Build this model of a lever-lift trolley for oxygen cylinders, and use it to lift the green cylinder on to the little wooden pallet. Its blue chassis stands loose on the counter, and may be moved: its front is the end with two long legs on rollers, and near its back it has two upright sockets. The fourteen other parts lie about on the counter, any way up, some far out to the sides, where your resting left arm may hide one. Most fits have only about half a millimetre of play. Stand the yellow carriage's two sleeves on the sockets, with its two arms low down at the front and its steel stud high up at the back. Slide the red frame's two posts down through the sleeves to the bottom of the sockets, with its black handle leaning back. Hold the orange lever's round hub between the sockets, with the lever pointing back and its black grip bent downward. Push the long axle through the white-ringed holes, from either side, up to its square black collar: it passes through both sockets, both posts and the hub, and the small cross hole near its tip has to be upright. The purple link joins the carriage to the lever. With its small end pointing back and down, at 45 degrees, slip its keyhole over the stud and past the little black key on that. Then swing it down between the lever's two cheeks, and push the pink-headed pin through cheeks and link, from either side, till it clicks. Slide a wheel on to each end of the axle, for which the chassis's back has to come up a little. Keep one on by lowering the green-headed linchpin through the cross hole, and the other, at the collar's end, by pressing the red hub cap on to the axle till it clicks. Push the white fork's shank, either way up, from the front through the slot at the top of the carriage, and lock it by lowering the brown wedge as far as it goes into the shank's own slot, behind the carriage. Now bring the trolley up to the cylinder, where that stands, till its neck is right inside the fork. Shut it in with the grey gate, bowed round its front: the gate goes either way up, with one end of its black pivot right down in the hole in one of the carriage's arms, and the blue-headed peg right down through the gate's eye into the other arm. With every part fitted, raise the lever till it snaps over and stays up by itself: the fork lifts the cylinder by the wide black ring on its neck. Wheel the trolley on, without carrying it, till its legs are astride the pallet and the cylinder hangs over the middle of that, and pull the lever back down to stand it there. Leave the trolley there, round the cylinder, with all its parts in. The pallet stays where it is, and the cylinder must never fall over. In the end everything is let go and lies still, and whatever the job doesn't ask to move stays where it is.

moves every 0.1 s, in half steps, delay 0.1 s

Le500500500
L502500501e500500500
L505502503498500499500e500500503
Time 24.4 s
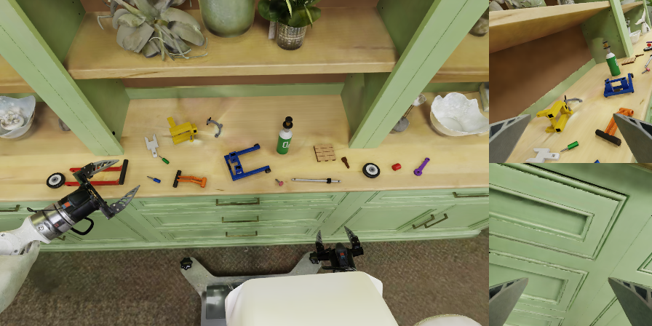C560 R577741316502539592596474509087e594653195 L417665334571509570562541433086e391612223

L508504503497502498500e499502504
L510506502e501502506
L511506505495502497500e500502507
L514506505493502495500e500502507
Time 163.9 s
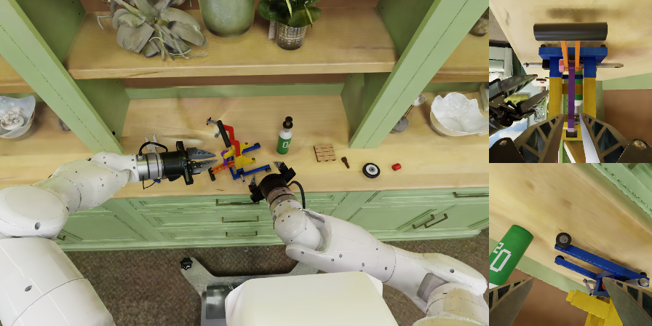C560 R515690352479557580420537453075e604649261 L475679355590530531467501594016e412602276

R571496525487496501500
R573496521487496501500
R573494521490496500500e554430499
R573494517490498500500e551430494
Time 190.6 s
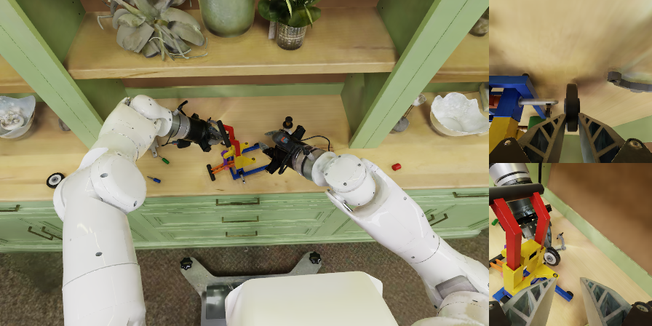C560 R510662360446550568562469572027e607648260 L479691383567570525464500593012e438605293

R476484500470510518500
R477484501470510518500
R484488501471510514500e522434556
R486486502472510512500e510446548
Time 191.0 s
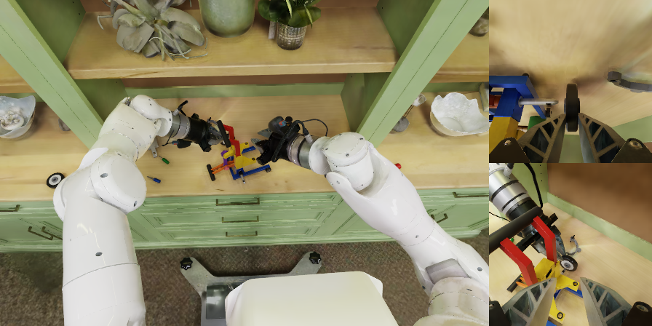C560 R504658359442557558570500571027e603644269 L479691383567570525464500593012e438605293

R483486503472510512500
R482484502471510514500
R478484500471510517500e485480531
R481484503471510517500
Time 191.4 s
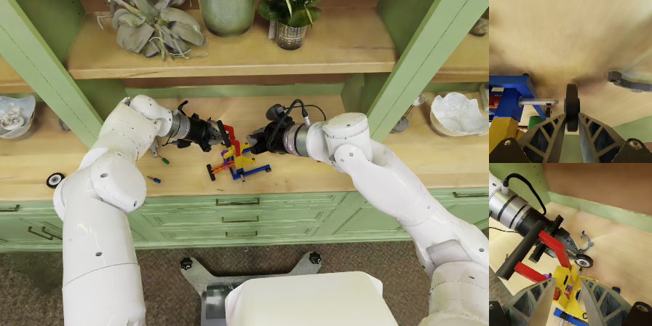C560 R500654358439562549574523563027e602638276 L479691383567570525464500593012e438605293

R482486502470510515500
R482484502470510515500e496468527
R482482502470510518500e507456525
R488488504471510514500
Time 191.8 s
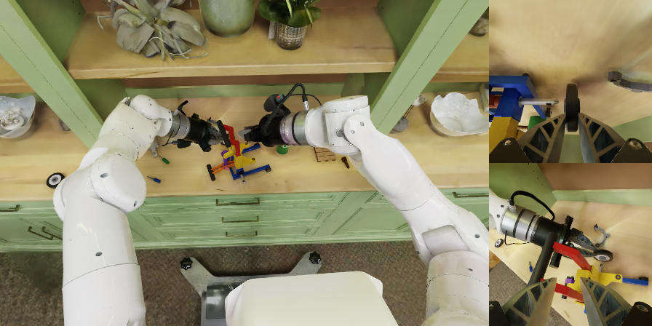C560 R495651356434564539573544553027e600634281 L479691383567570525464500593012e438605293

R486490502472510512500
R483490503476510513500
R488492504480508511500e506470512
R493496503485506507500e509468511
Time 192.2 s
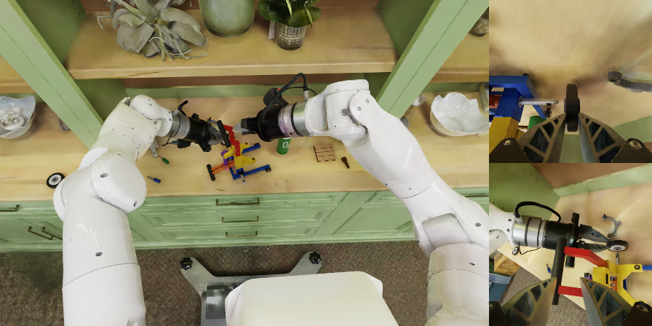C560 R491647355429563530570561537027e599629285 L479691383567570525464500593012e438605293

R498496506488504504500
R494496501487504505500
R493496503488504506500
R493496503488504506500
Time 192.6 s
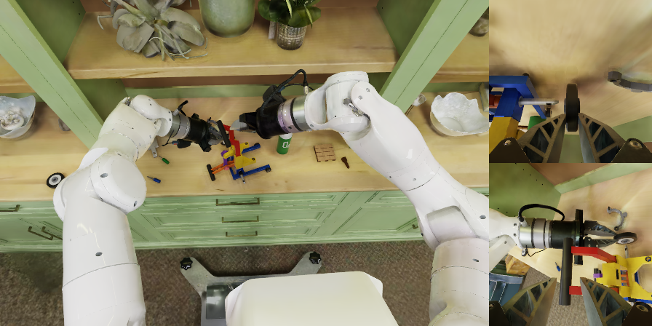C560 R490646355427563526568567530027e600625286 L479691383567570525464500593012e438605293

R497500505492504504500e504484505
R501502506e506486502
R504506505
R502504504
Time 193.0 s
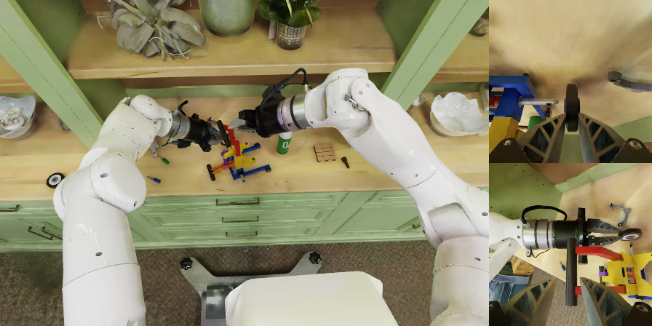C560 R489645355426563524567569526027e599624287 L479691383567570525464500593012e438605293

R500504503
R500504503
R502504504
R500504503
R500504503
R502504504
R500504503
R500504503
R500504503
R500504503
R489516509
R478526514
R479526510
R483522507
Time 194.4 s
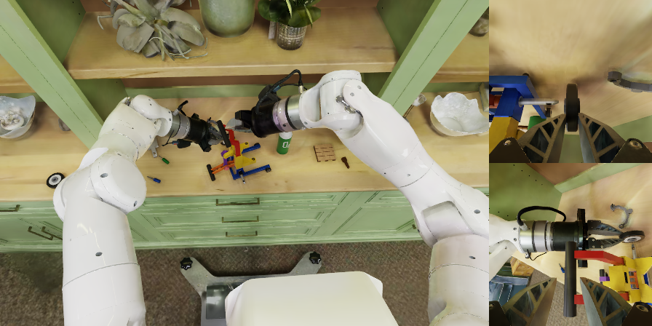C560 R487648356426563525567569527027e597625288 L479691383567570525464500593012e438605293

R485516507
R487516505e497494505
R489514505e499492504
R497510505
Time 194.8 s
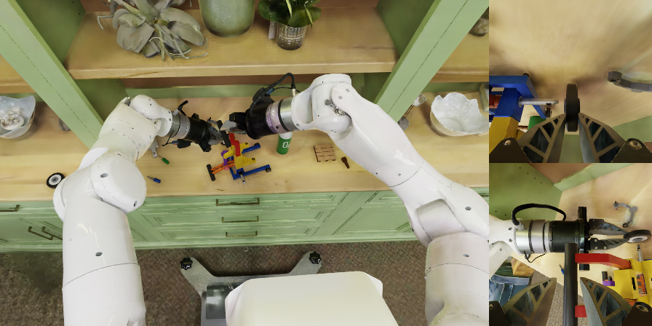C560 R483651357426562524567569526027e595625289 L479691383567570525464500593012e438605293

R494508505
R491508506
R491510506
R495508504
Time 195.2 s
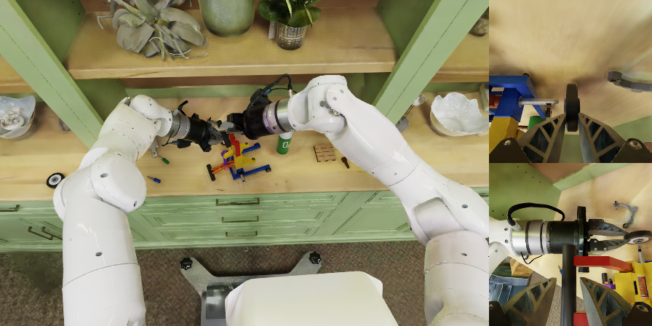C560 R482652358426563525567569526027e594625290 L479691383567570525464500593012e438605293

R496506502498502499472
R499504502500502500472
R500504500500500500486
R502504501500500500486e504492501
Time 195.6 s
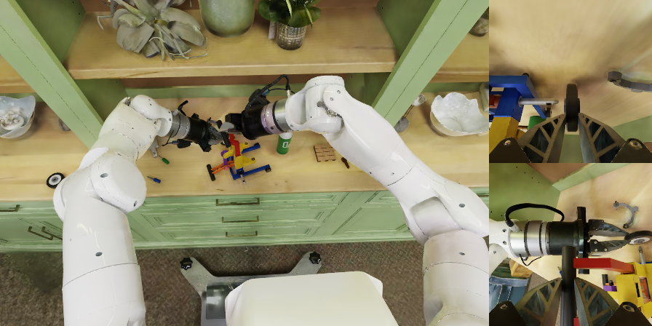C560 R481652358426563525568569526015e594625290 L479691383567570525464500593012e438605293

R502504501500500500486e504492501
hold
hold
hold
